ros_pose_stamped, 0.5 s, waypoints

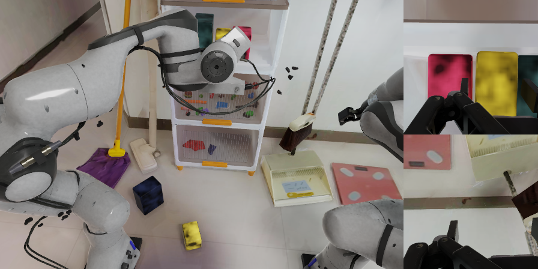R 350 -432 408, 50 1 -87, -1 100 0, 89. L 427 40 612, 94 -2 -33, 2 100 0, 68. Camera -424 30 1002, 74 7 -66, 9 -100 1
right_pose: {position: {x: 0.3503, y: -0.4315, z: 0.4079}, orientation: {x: -0.006, y: 0.966, z: 0.002, w: 0.258}}
right_gripper: {position: 0.0885}
left_pose: {position: {x: 0.4268, y: 0.0399, z: 0.6124}, orientation: {x: 0.007, y: 0.816, z: -0.005, w: 0.578}}
left_gripper: {position: 0.0683}

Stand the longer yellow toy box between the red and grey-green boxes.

right_pose: {position: {x: 0.3503, y: -0.4317, z: 0.4079}, orientation: {x: -0.006, y: 0.966, z: 0.002, w: 0.258}}
right_gripper: {position: 0.0888}
left_pose: {position: {x: 0.4034, y: 0.0434, z: 0.6064}, orientation: {x: 0.002, y: 0.818, z: -0.002, w: 0.576}}
left_gripper: {position: 0.0245}
